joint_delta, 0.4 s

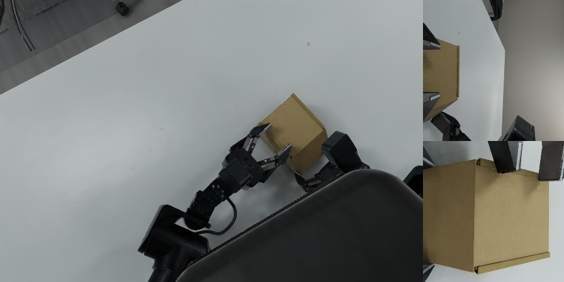R joints 62 -23 4 -132 -13 31 -6, 148 -228 19, 57 14 -81, 24 -97 0, 99. L joints 7 19 -52 -93 0 -8 -23, 222 -161 97, 22 -96 -16, -97 -23 -1, 51. Camera 174 20 872, 14 -8 -99, -48 -88 0

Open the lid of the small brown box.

R509496475414466648485496 L500502501498500506500498
